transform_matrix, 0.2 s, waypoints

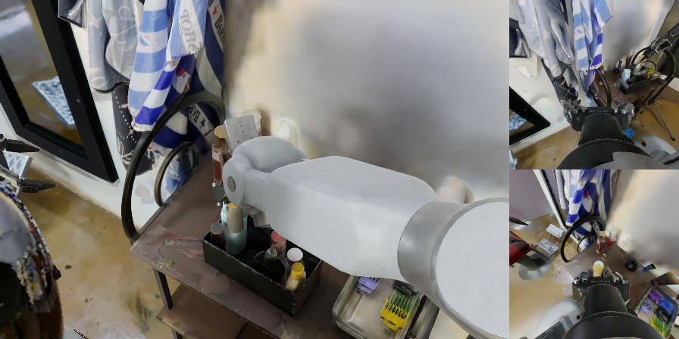R 442 119 254, 36 46 -81, 79 -61 1, 29. L 300 458 233, 75 -31 -59, -39 -92 -3, 102. Camera 17 -229 947, 54 38 -75, 58 -82 0
right matrix: 0.497 0.790 0.360 0.442 0.645 -0.613 0.456 0.119 0.581 0.006 -0.814 0.254; gripper: 0.029
left matrix: 0.531 -0.395 0.749 0.300 -0.251 -0.918 -0.306 0.458 0.809 -0.026 -0.587 0.233; gripper: 0.102

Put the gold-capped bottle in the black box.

right matrix: 0.500 0.790 0.354 0.438 0.646 -0.613 0.455 0.118 0.576 0.001 -0.817 0.218; gripper: 0.015
